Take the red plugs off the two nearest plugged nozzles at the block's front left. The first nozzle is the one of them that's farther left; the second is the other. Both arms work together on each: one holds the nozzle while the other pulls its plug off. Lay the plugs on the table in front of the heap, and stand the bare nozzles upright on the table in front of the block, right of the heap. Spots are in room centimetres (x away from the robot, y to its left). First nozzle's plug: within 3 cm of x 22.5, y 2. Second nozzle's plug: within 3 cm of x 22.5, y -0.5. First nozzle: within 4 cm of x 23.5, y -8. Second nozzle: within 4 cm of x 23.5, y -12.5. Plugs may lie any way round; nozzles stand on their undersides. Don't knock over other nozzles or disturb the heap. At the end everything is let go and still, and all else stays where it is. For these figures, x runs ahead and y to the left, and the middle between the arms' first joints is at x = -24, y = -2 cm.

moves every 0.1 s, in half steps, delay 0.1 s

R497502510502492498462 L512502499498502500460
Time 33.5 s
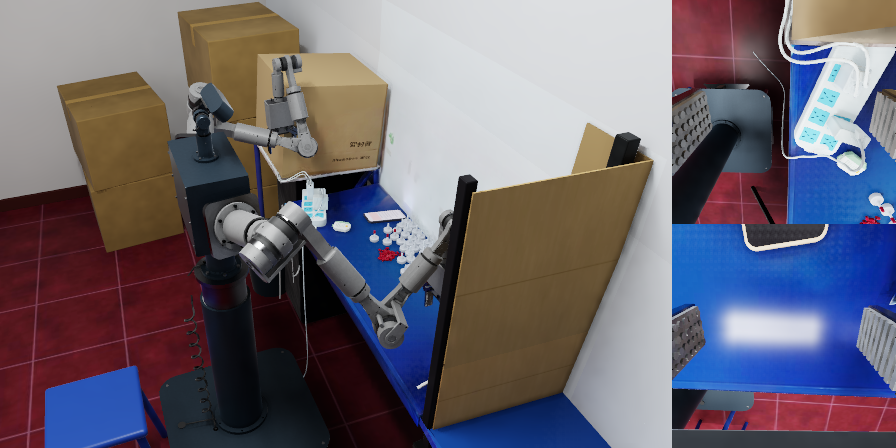C534 R565787559501600501541501409082e526758529 L447756744500600503592498539083e471732710

R496504518504486496463 L525506493494502497460
R495504522504484496473 L527508491494502497460e511482461
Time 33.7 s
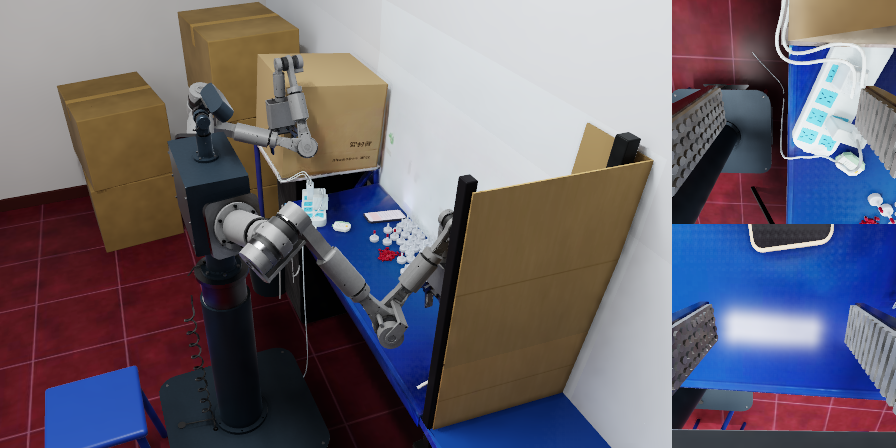C534 R565787560502600503544502410062e526758529 L448756744500600503592499539062e472732709

R494504519505484495493 L529506491494502497471e511478457
R493504521507484495508 L532506486492504497491
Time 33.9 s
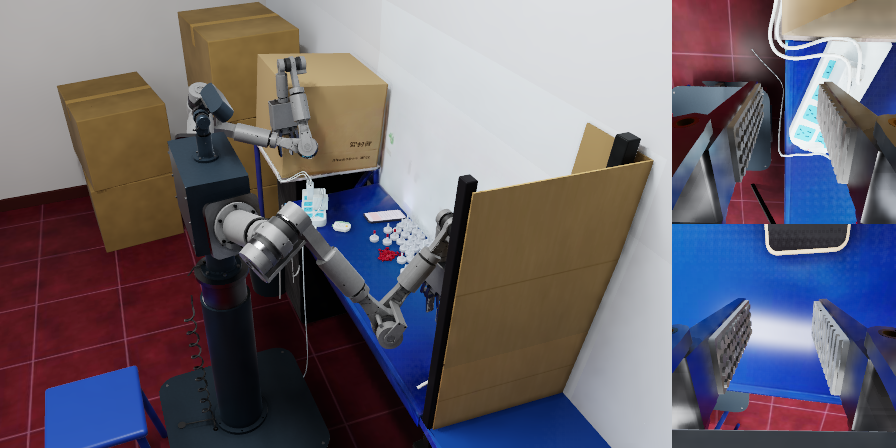C534 R564787563503600505549503413039e525759530 L451757744500600502592499540028e472731705

R493504521506484497500 L530508487494508497500
R494504519504484496500e497504488 L527508489494506497500
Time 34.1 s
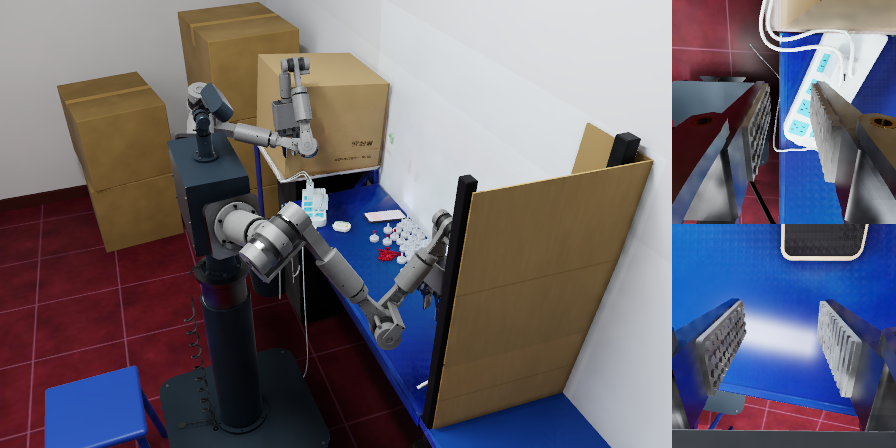C534 R563787565504600508555505416044e524760530 L454757743501600500592499539023e473730703

R496506520505484495500e498504486 L527506489494506497500
R499504508502490496500 L519504492496504500500e504488482
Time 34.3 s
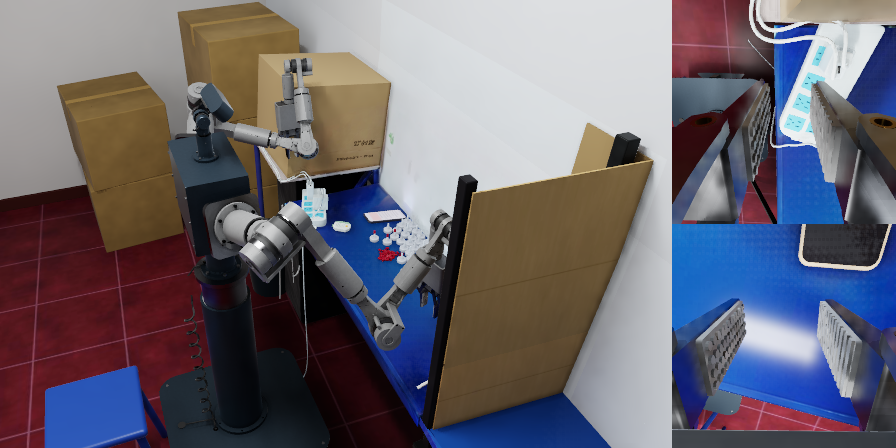C534 R562788568504599511560506420044e524761529 L457758743502600498592499538023e473730701

R497504512502490498500 L519506490496504500500
R496504520504488496500 L526508487494506497500
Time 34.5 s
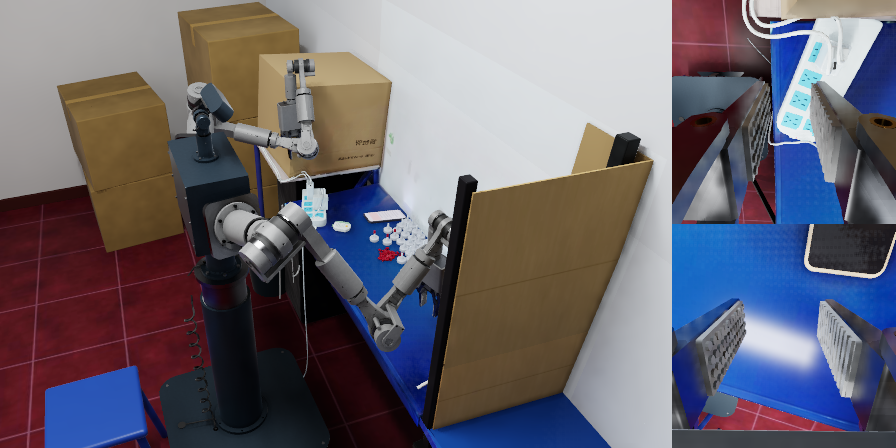C534 R562788570505599512563506423044e523761529 L459759742501600498592500538023e473729699

R493504521507486495500 L528508487494506497500
R494504519507484495500 L525508489494502497500
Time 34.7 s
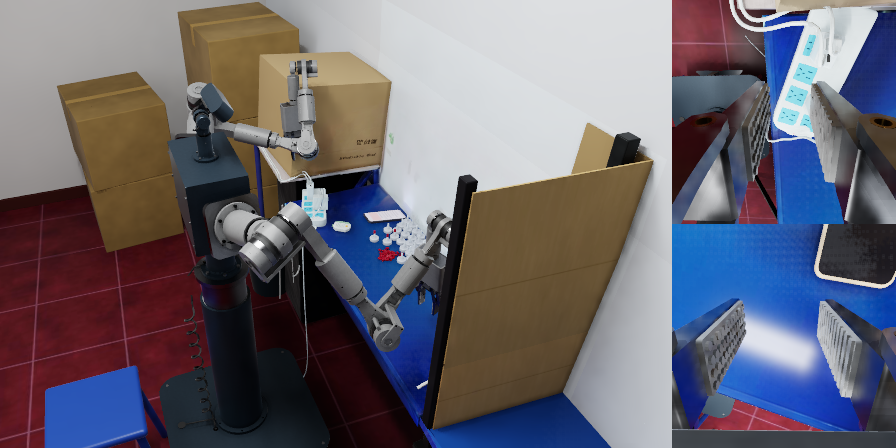C534 R561788572505599514567507426044e523762529 L462759742502600496594500535023e473728697

R496504514504490496500 L519506490494502497500
R496504514504490496500 L519506488494502499500
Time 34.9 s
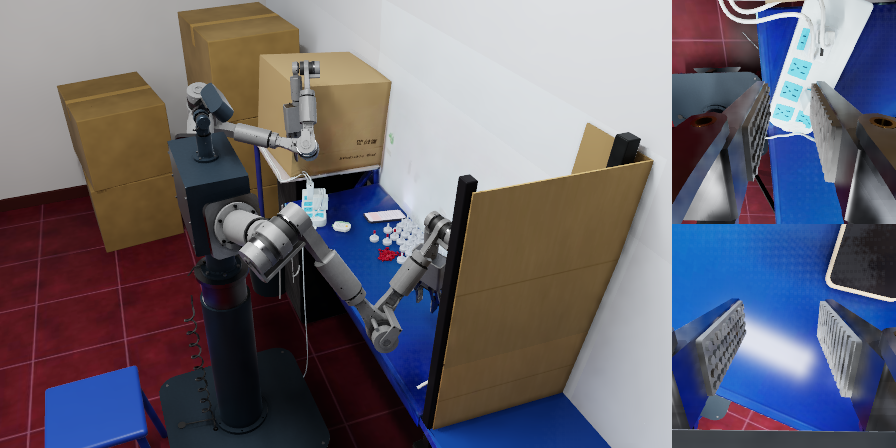C534 R560789574506598517571508430044e522762529 L464760741503600495594499535023e474728696

R494504519504488496500 L524508487494502499500e496508498
R493504521504486496500 L526508487494504497500e496510500
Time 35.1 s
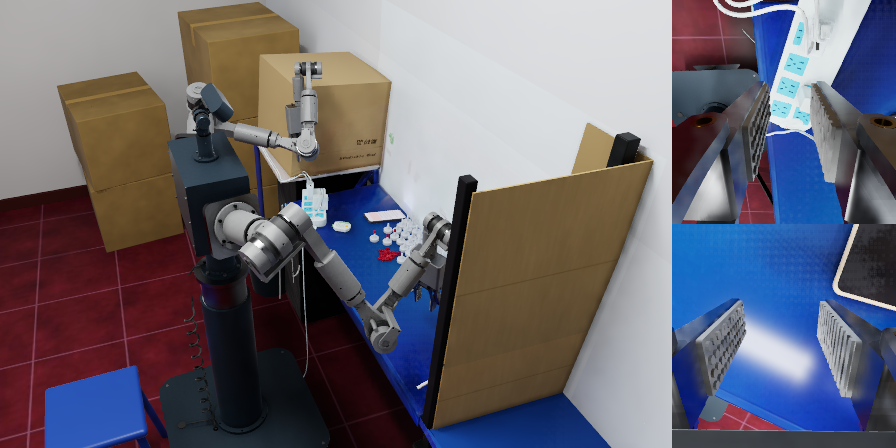C534 R559789576506598519574509433044e521763529 L467761741503600494594499534023e474728695

R493504521506486497500e498504486 L523508491
R496504516504490496500e498502484 L519506490496502500500
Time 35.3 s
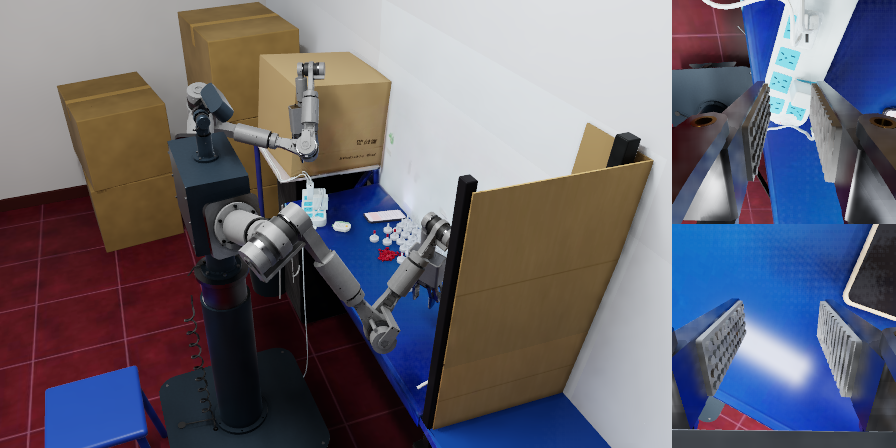C534 R558789579506597522578509438044e520763529 L469761740504600492594499533023e473728695

R496504514504490496500 L520508486
R494504519507488495500 L524510485494502499500
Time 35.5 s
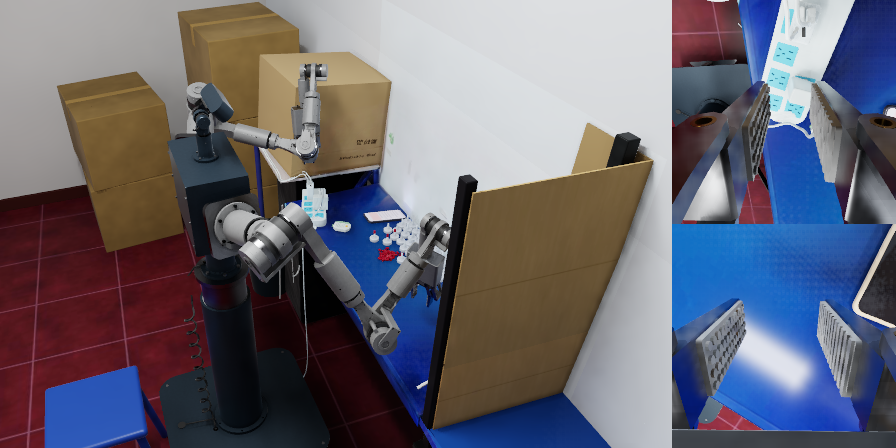C534 R558789581506597524580510441044e520764528 L471762739503600491595500532023e473728694

R494506519507488495500 L524510485494502497500e496510502
R493506521506486497500 L524508487494502497500e495514505
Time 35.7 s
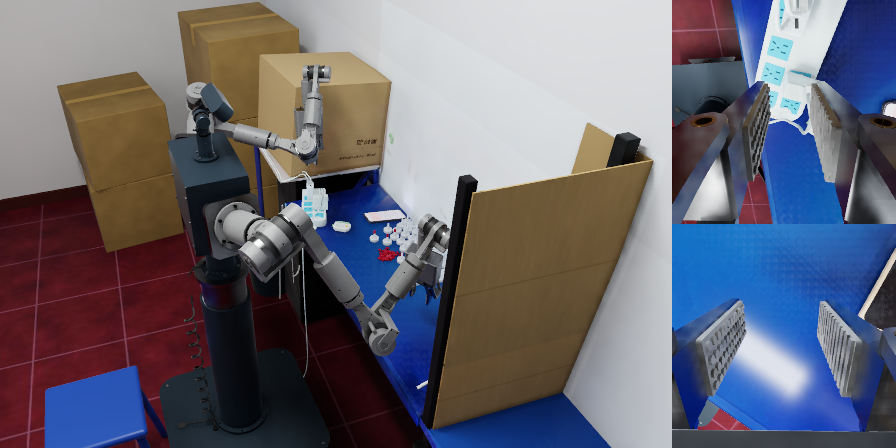C534 R557789584506596527583510445044e519765528 L474763738504599490595499531023e473728692

R494504519504488496500 L519508488
R494504519504490496500 L522508486496502500500
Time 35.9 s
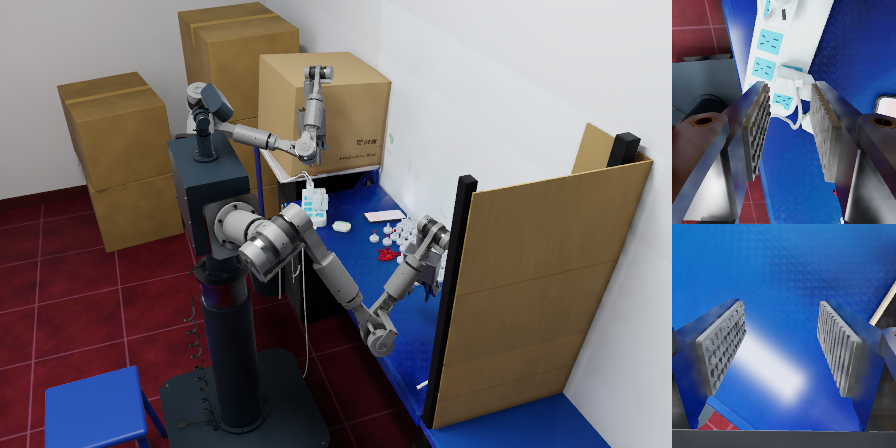C534 R556790586506595529586510450044e518765528 L477764737504599489595499531023e473729693

R493504521506488497500 L522510482494502499500
R493504521506488497500e495504487 L522510482494502499500e496512502
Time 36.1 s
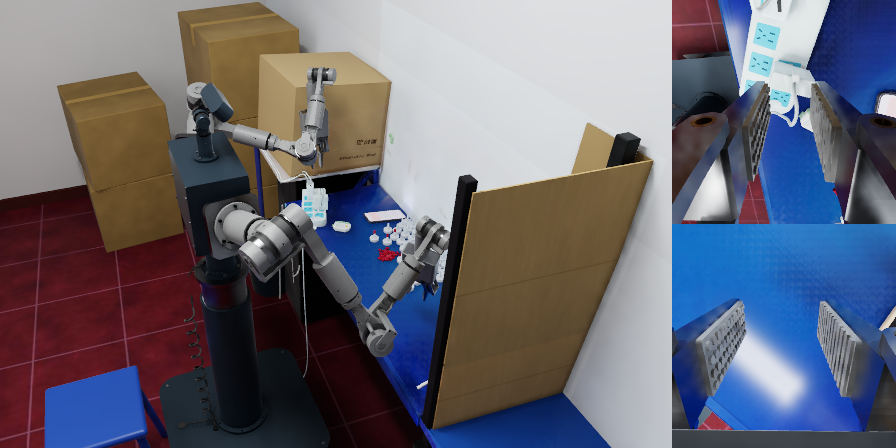C534 R555790589506595532588510454044e518766528 L479765736504599488595500530023e472730692

R494504519507488495500e496504485 L522510484e494516503
R494504517507488495500 L519512488496502500500
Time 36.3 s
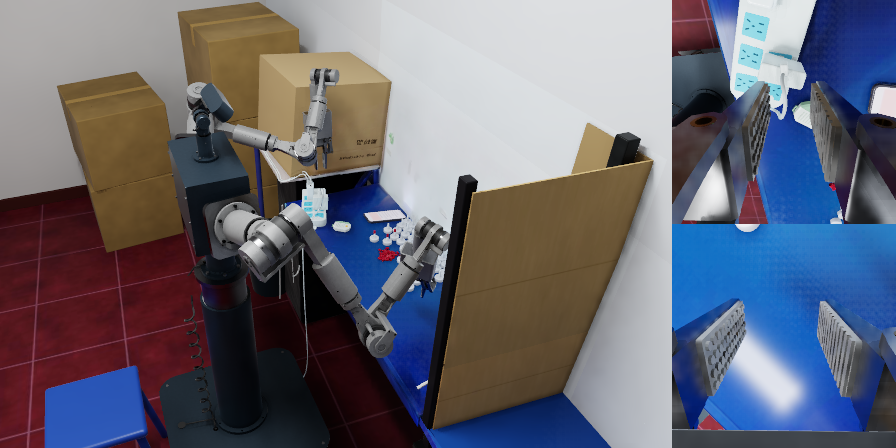C534 R554790592505594535590511459044e517766527 L482766735505599486596499530023e472730691

R497504512504494498500 L513506489
R497504512504494498500 L514506487
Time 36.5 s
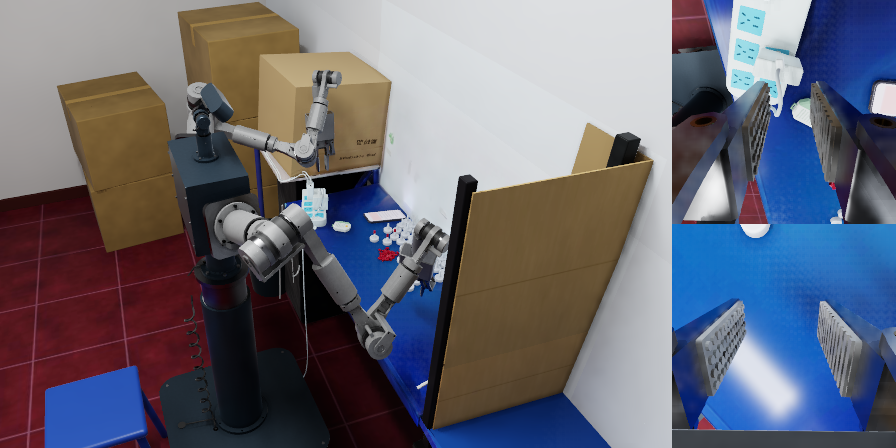C534 R553790593505593537592510462044e516767526 L484767734504599485596500529023e472731691

R494504519506490497500 L520508484496502500500e494512501
R492504521506490497500 L522510482494504499500e493514505
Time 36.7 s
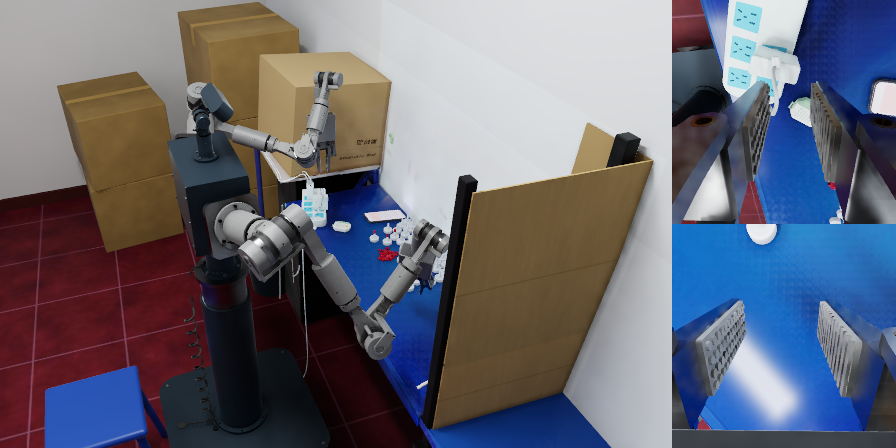C534 R553790595504592539593510465044e516767527 L486768733505599485596500529023e471731691

R493504521506490497500 L518512486
R493504521507490495500 L520510484496500500500
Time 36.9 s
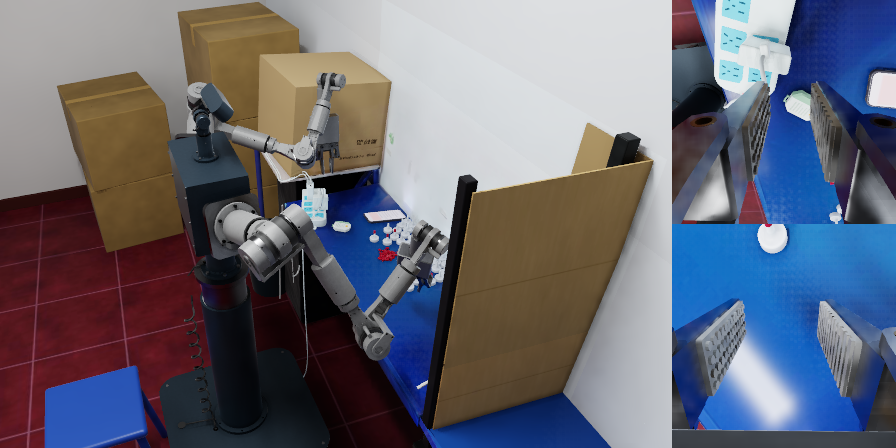C534 R552790598504591542595510469044e515768527 L488769731505599484596500527023e471733691

R494504515504492496500 L516508486
R494504515504494498500e497502488 L514508485496502500500
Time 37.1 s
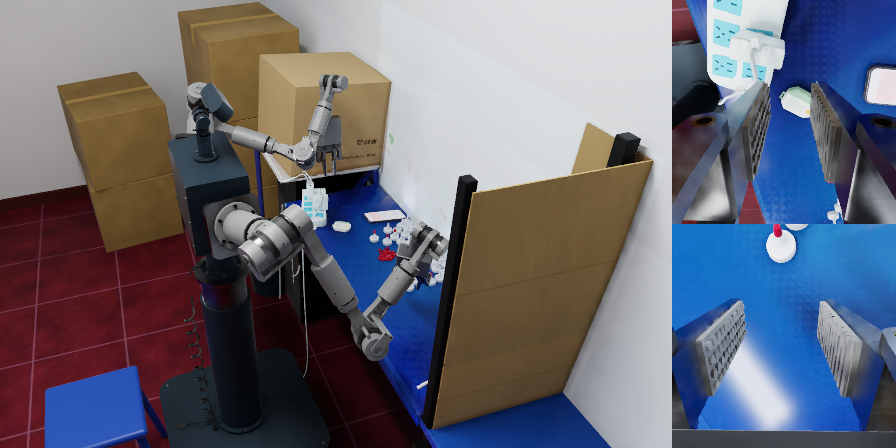C534 R551791600503590544596510473044e514768527 L491770730505598483596500528023e471733690

R494504519506492497500e498502486 L518510484
R494506519506490497500 L520510484496502500500
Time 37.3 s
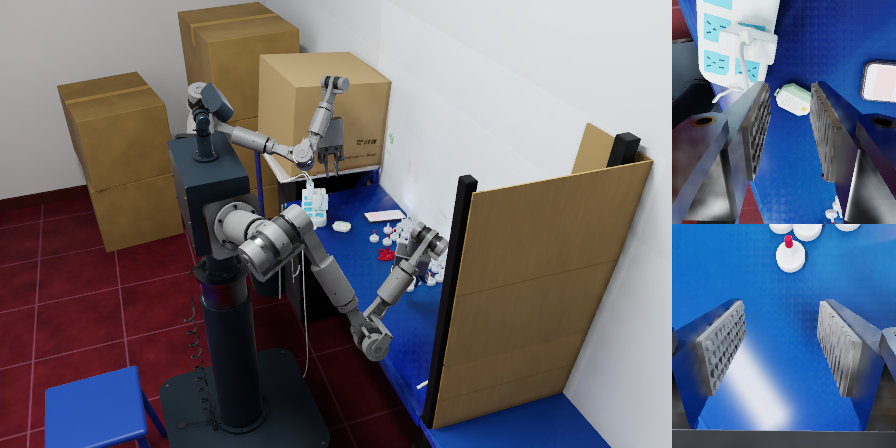C534 R550791603502588547597510476044e514769526 L493771729505598482596500527023e470734691

R494504519508492497500 L518512484
R493504521508492497500 L518512482496502498500
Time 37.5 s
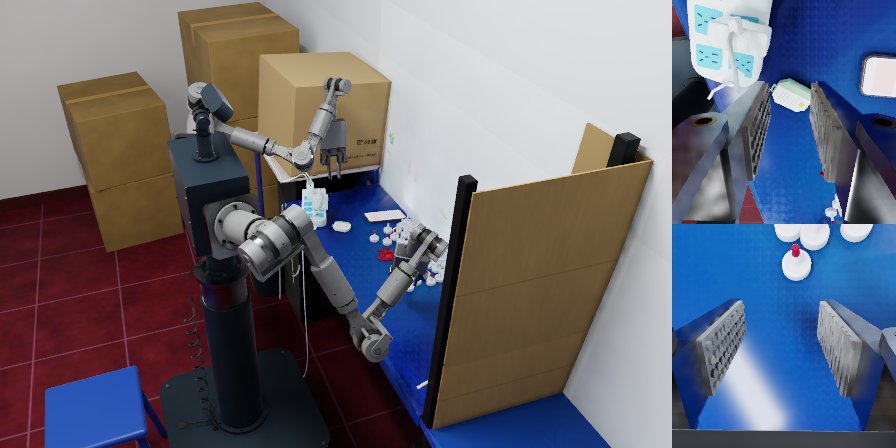C534 R549791605502587549598509480044e513769526 L495772727505598481596500526023e469736691

R492504519506492497500 L516510486
R492504519506492497500 L516510486
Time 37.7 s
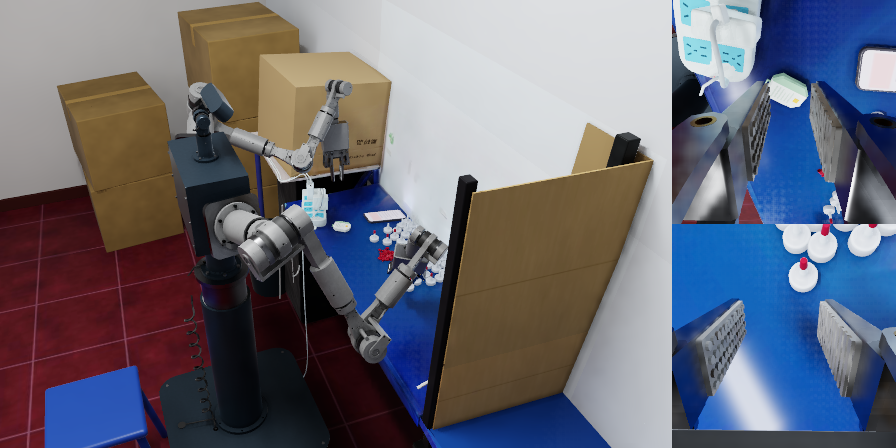C534 R548791608501586552598509484044e512770526 L498773726506598480597499526023e468738692

R493504521506492497500 L516512484496502500500
R493504521508492497500 L516512484
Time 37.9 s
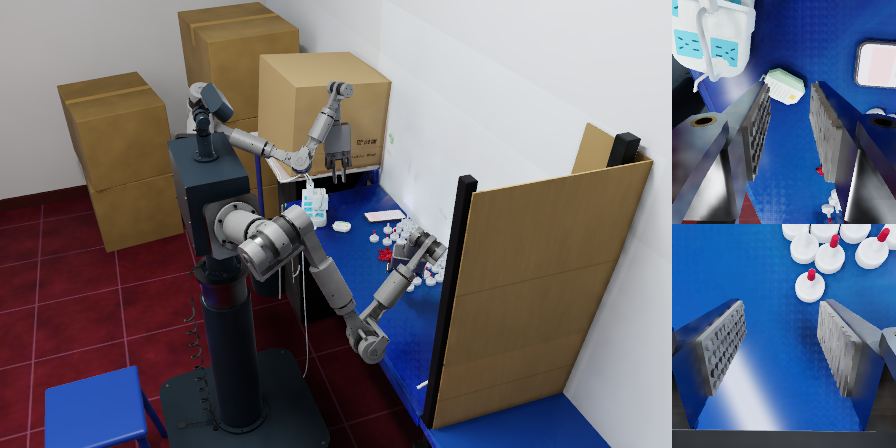C534 R547791610500584554599508487044e511771526 L499774724506598479597500525023e467740693

R492504521508492497500 L518510482
R492506519506494497500 L518512484498502500500
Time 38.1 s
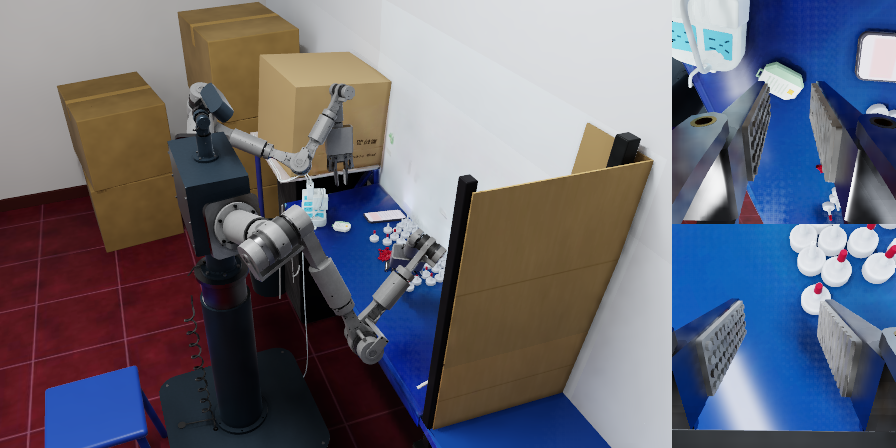C534 R546791613499582557599508491044e510771526 L501776722506597478597500525023e467741693

R492504521506494497500 L516512484
R494504515506494499500 L512508487
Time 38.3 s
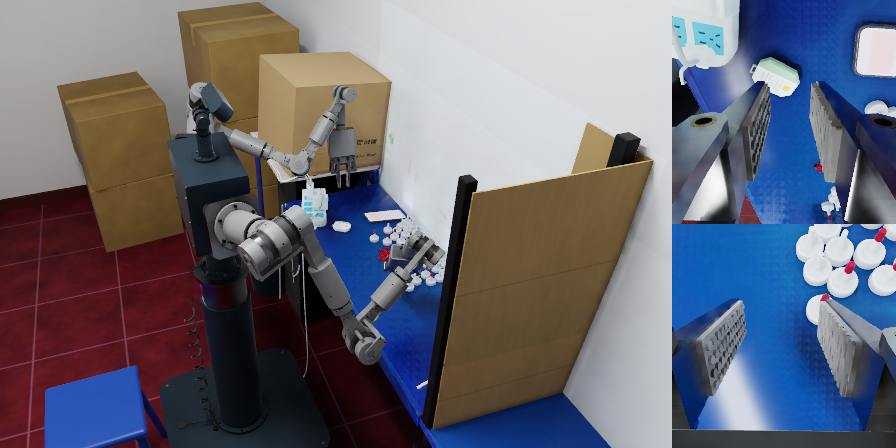C534 R545792615498581559600507493044e508772527 L503777721506597478597500524023e466742694

R496504514506494499500e499502492 L511508489496502500500
R494504517506494499500e497502492 L514510484
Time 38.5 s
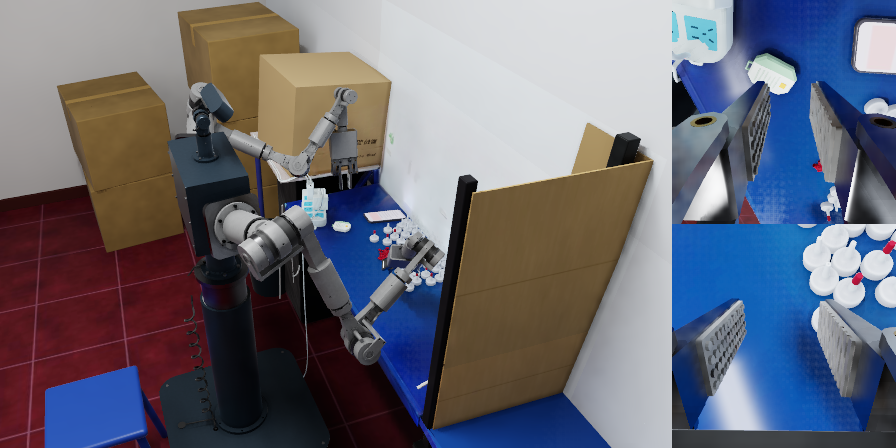C534 R544792617497579561600507496044e508772527 L505778719506597477597500524023e465743694

R492504519506494497500 L516510482
R492504521508494497500 L516512484
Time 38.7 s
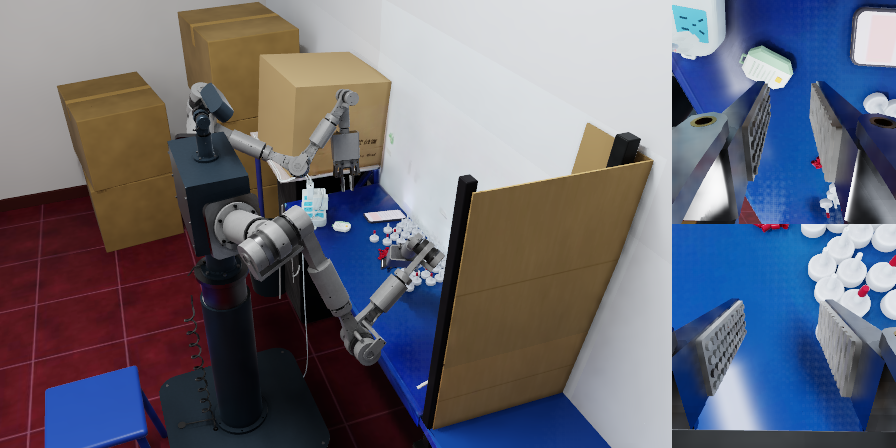C534 R543792620496577564600506499044e507773526 L507780717506597476597500523023e465744694

R492504521508494499500 L516512482498502500500
R493504521508494499500 L516512482
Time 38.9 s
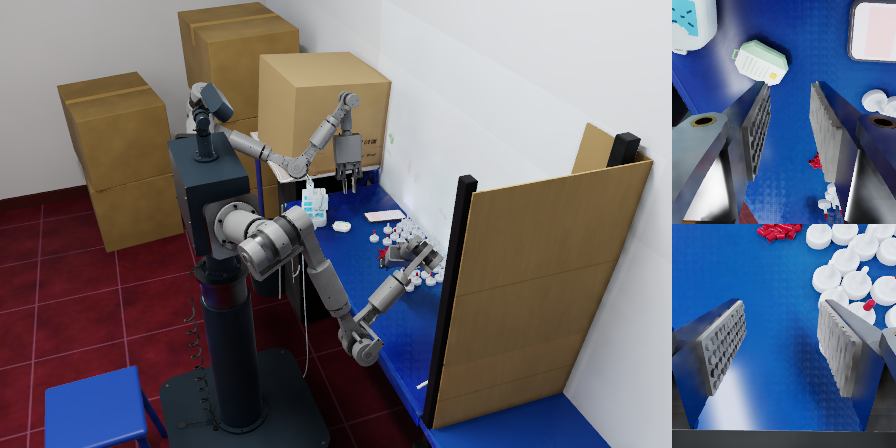C534 R542792622495575565600506501044e506773526 L509781716506597476597500523023e464744695

R494504519506496499500 L514510484496500500500
R492504519506496499500 L514510485
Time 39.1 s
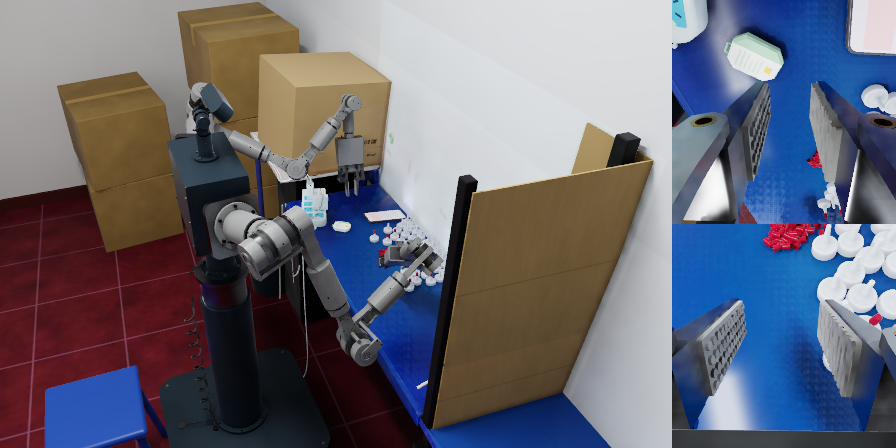C534 R541792625493573568600506504044e505774527 L511782714506597475597500523023e464745695

R492504521508494497500 L514510484
R492504521508496497500 L514510482498502500500
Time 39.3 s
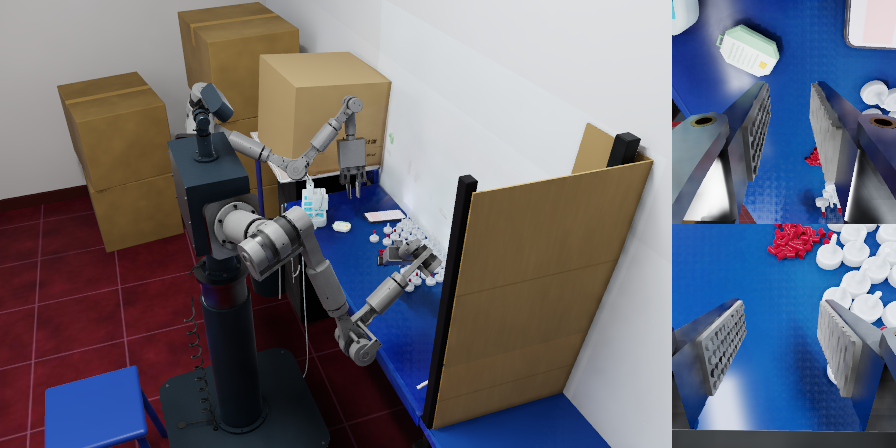C534 R540792627492571570600505506044e504774528 L512784712506596474597500523023e464746695

R492504521508496499500 L514512482
R492504521508496499500 L516512482
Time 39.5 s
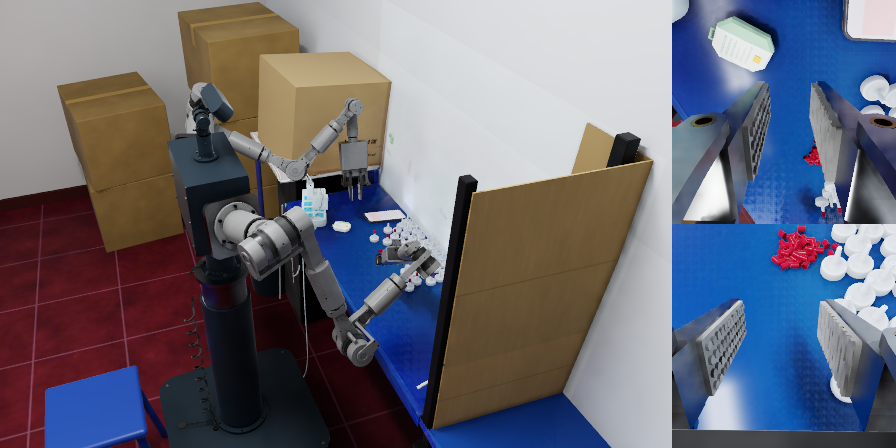C534 R539792630491569572600504508044e502775528 L514785711506596474597500522023e463746695

R492504519508496499500 L514510482
R492504521508496499500 L514510482498502500500
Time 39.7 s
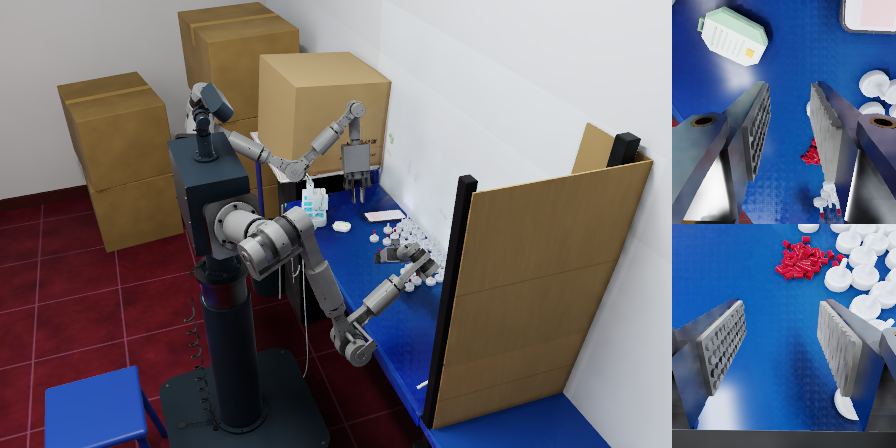C534 R538792632490567574599504510044e501776529 L516786709506596473597500522023e463747696

R496504514506498499500 L509506489
R496504514506498499500 L509506489
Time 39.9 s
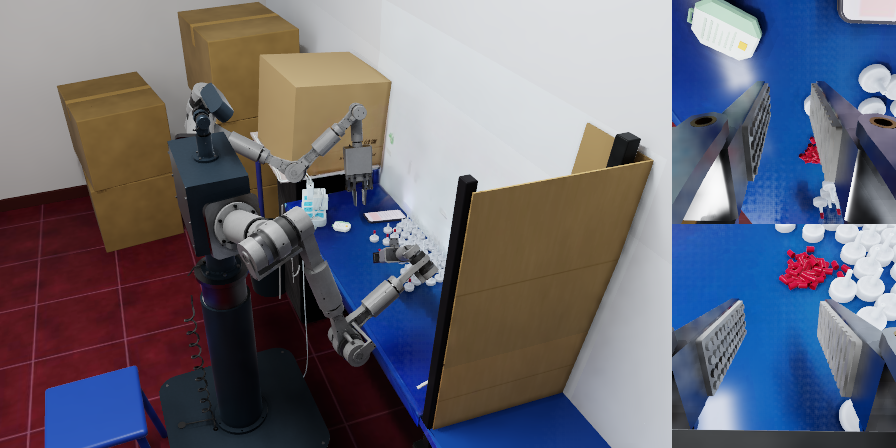C534 R537792634489564576599503512044e500776530 L517788707505596473598500521023e462747696

R494504517508496499500 L514510484e495508509
R492504521508496501500 L514512480498502500500e495508509
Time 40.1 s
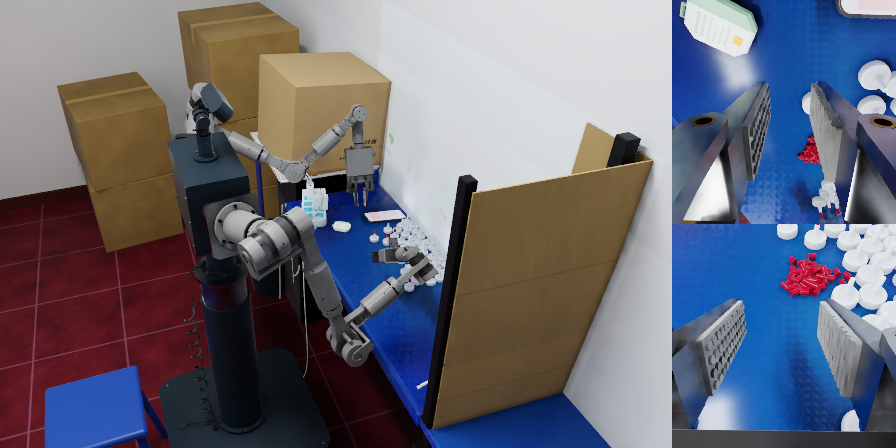C534 R536792636488562577599502513044e499777530 L519789705505596473598501521023e462748696

R492504521508498501500 L512512483
R492504521508498499500 L514510482
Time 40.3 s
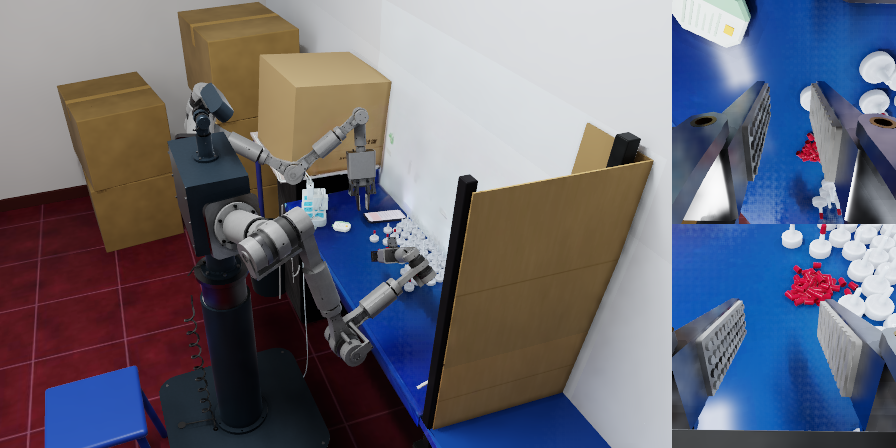C534 R535792639487560579599503514044e497777531 L520790703505596472598501521023e462748697

R490504521508498499500e493504493 L514510482
R492504519508498499500e497502492 L514510482498500498500e497506512
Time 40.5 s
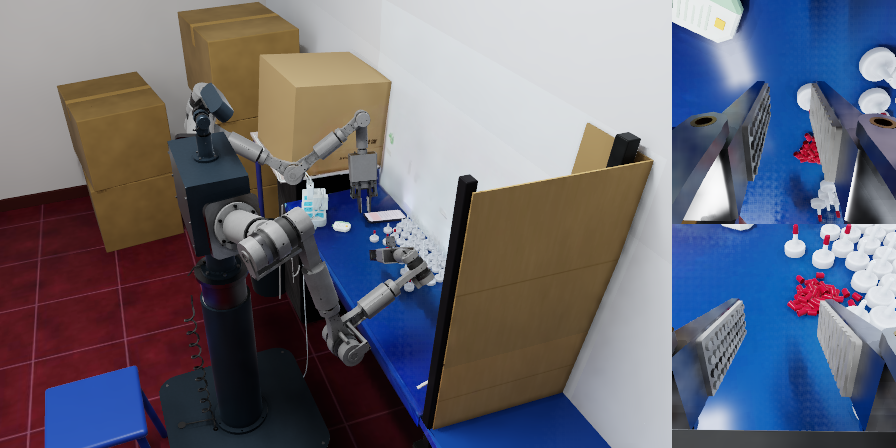C534 R534792642486557581599502516044e496778531 L522792702505596472598501521023e461749697

R494506513506498499500 L512508485e496506516
R494504513506498501500 L507508491
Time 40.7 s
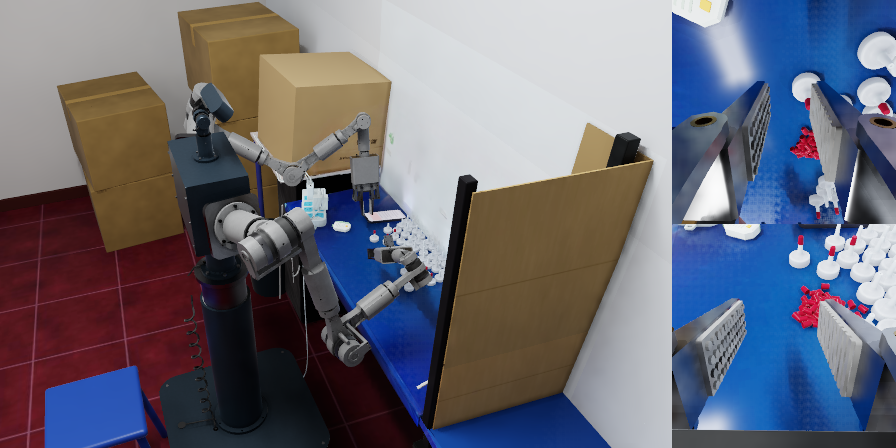C534 R533792644485554583599501517044e496778531 L524793699506596471598500521023e461749697

R494504513506498501500 L508506487498502500500
R497504512506500499500 L508506487
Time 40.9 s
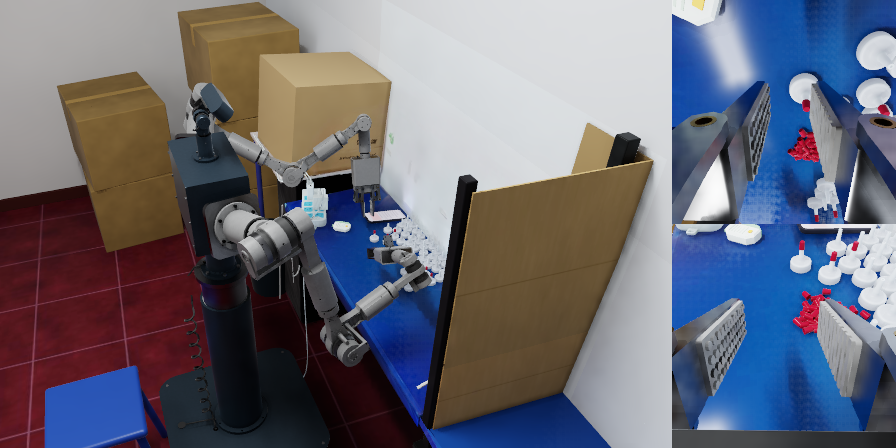C534 R532792645484552584598501518044e495778532 L524794698506596472598500521023e461750698

R497504512 L509504489e498502516
R497504510504500500500e505500489 L507504489e497504522
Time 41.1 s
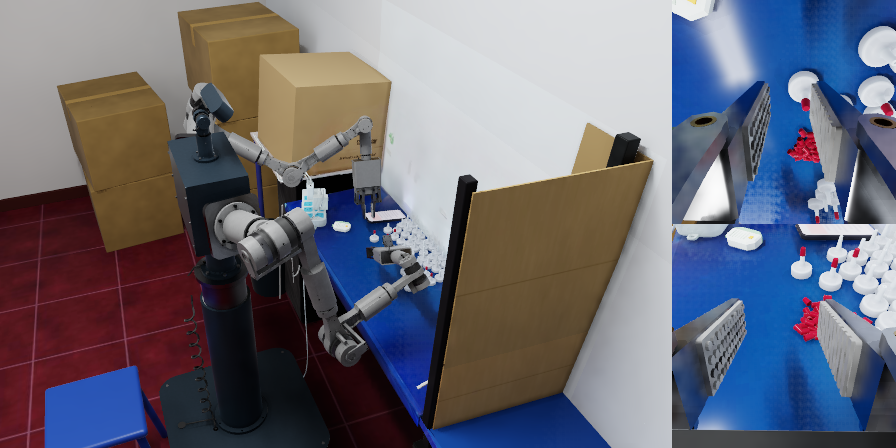C534 R531792647484550585598501518044e494778532 L525795696506595471598500520023e461750698

R497502510e508498485 L506504497
R497506506502498498500 L505502495
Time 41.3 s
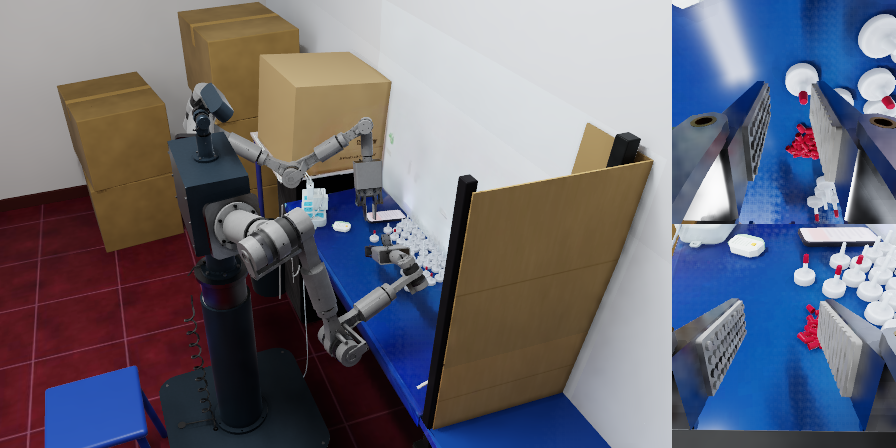C534 R530792648483549586598501518044e494779531 L526796695506595471598500520023e460750700

R497504506504498498500 L505502493
R499504506 L505502493e498502518
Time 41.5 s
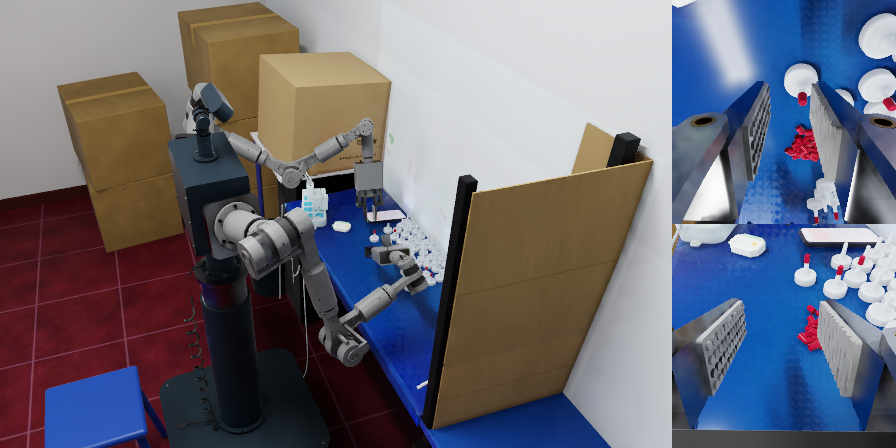C534 R530792649483548586598501519044e494778531 L527797695506595471598500520023e460750700

R499504506502502500500 L505500493e497502524
R500502504 L504502500
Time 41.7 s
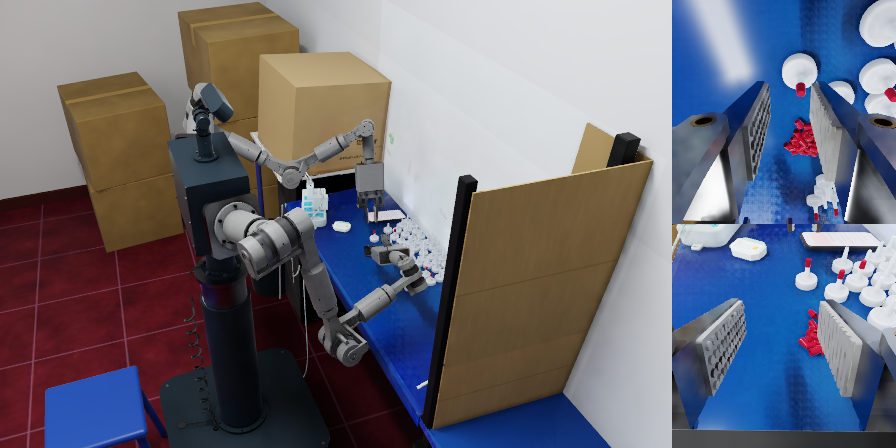C534 R530792650483547587598501519044e494779531 L527797693506595470598500520023e460750702

R500504502502500500500e508498485 L504500496
R500504502e510498483 L502500496
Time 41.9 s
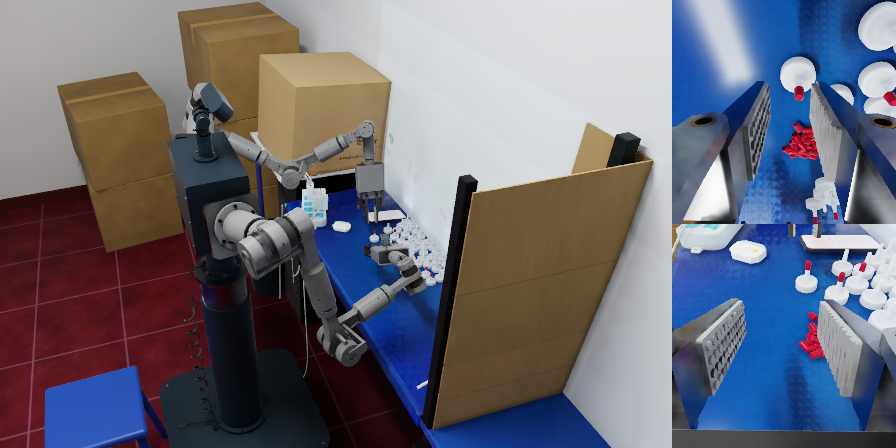C534 R529792651483545587598501519044e493779531 L528797693506595471598500520023e460751703

R502506500500500498500 L502498496e497500522
R502502502 L504498496e499500528
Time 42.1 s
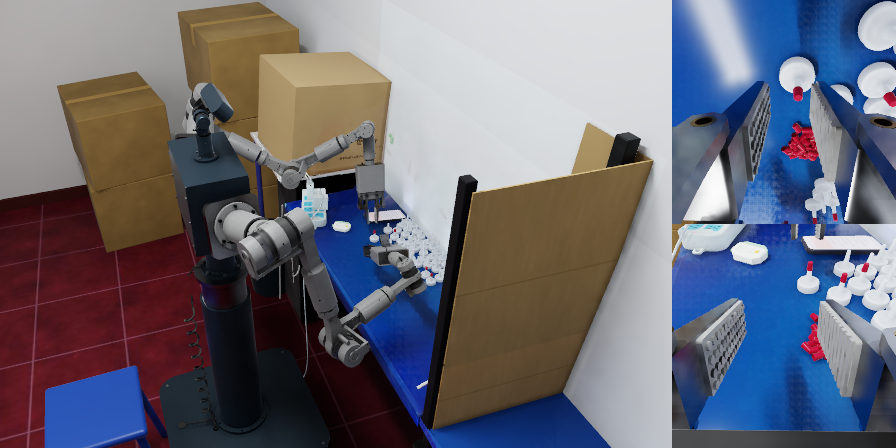C534 R529793651482545588598501519044e494778530 L528798693506595470598500520023e460751703

R500504502502500498500 L502500504
R500504502 L502498498
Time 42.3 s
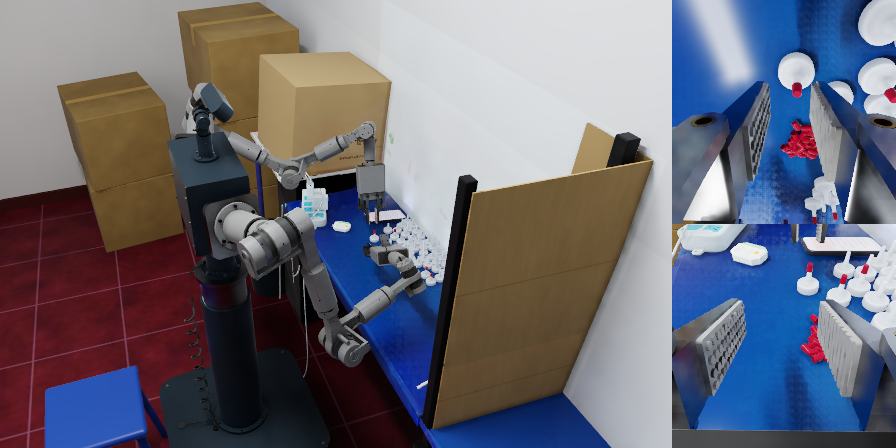C534 R529792651482545588598500519044e494778530 L528798692506595471598500520023e460751706

R502504502e507498491 L504498496
R502502502502500500500e509498489 L502498496e500498520
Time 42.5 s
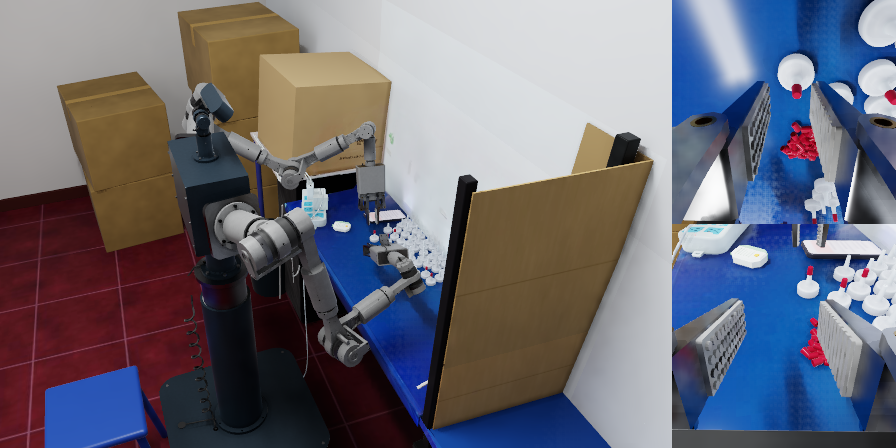C534 R528792652482544588598500520044e494779530 L528798692506595471598500520023e459751706

R502504500 L502498496e499498526
R502504500 L502500504
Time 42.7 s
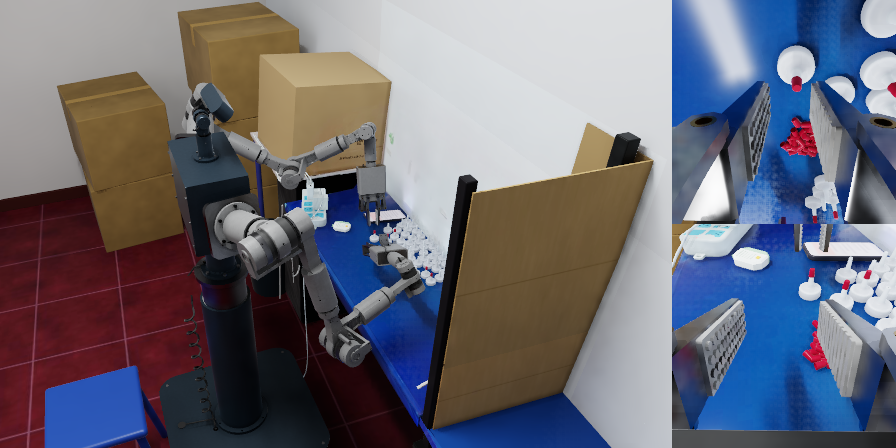C534 R528793653482543588598501520044e495778529 L529798691506595470598501520023e459751708

R500504502 L504498498
R500504502502500498500 L504498496
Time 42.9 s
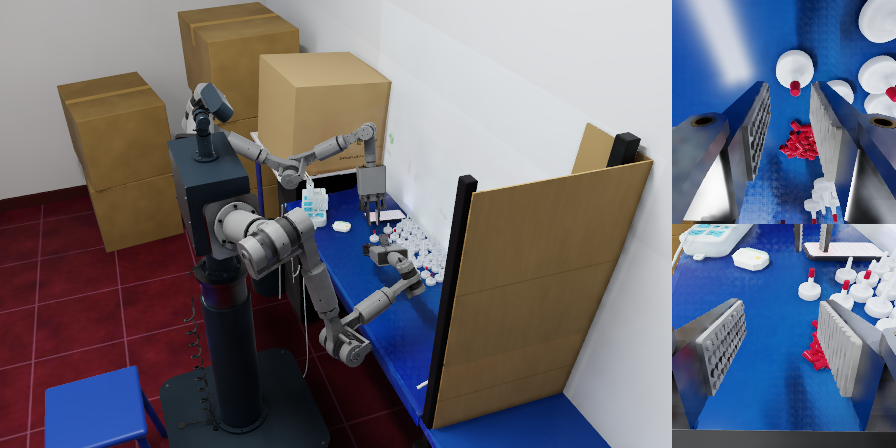C534 R528793653482543589598501520044e495778529 L529799692506595471598500520023e459751709

R502502502 L502498496e500498518
Le499498524
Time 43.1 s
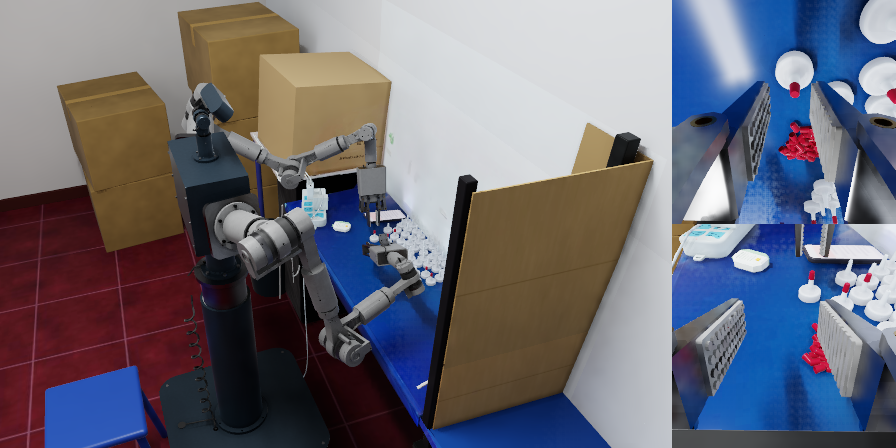C534 R528792653482542589598500520044e494778530 L529799691506595470598501520023e459751710

R502504498e507498489 L501498506
R502504498e507498489 L502496502
